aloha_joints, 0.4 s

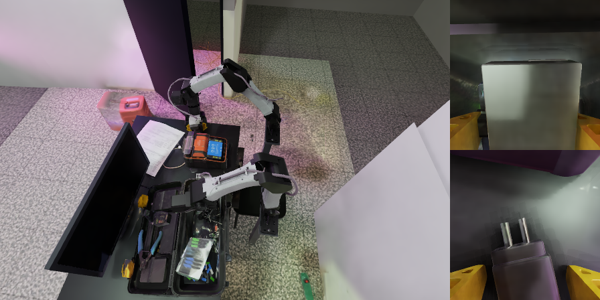R joints 0 133 101 -68 -26 -108, 404 -153 18, -15 44 -89, 96 29 -2, 59. L joints 15 94 63 -60 21 98, 282 246 79, 7 -35 -93, -99 -13 -3, 59. Camera 154 534 985, 7 -51 -86, -99 -14 0
[0.265, 1.643, 1.100, -1.053, 0.372, 1.713, 0.63, 0.006, 2.318, 1.769, -1.184, -0.449, -1.881, 0.63]

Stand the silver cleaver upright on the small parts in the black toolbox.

[0.275, 1.652, 1.080, -1.050, 0.374, 1.724, 0.19, 0.006, 2.299, 1.740, -1.163, -0.451, -1.869, 0.62]
